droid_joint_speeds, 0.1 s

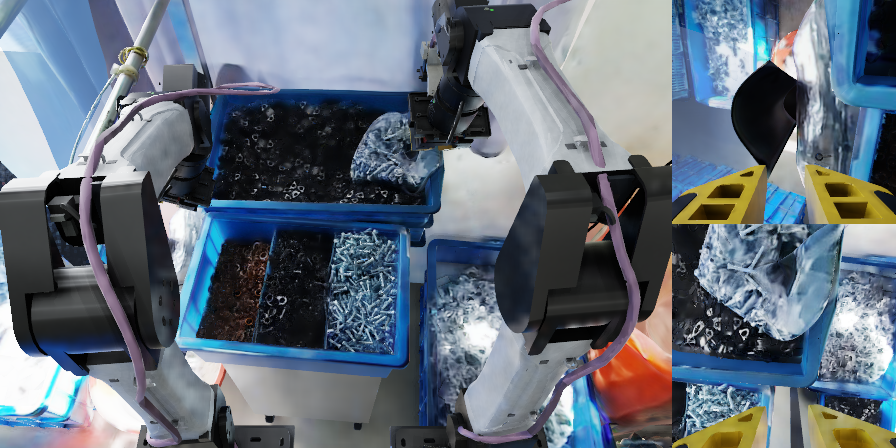R joints 5 101 96 -66 -1 2, 393 -132 199, 31 4 -95, 6 -100 -3, 20. L joints 4 97 71 -49 -23 11, 348 264 122, 20 41 -89, -1 -91 -42, 20. Camera -87 9 710, 55 0 -83, 0 -100 0

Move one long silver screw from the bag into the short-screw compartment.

[0.04, 0.19, 0.11, 0.03, -0.01, 0.03, 0.80, 0.03, -0.07, 0.04, -0.11, 0.16, 0.04, 0.80]
